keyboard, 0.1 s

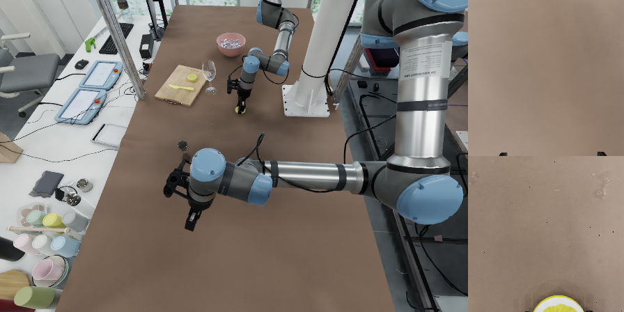R 32 998 1008, -18 98 -1, -3 0 100, 56. L -120 753 286, -21 98 0, 29 6 95, 88. Camera 1015, 0 83 56, 100 0 0

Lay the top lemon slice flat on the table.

R> f2 x33
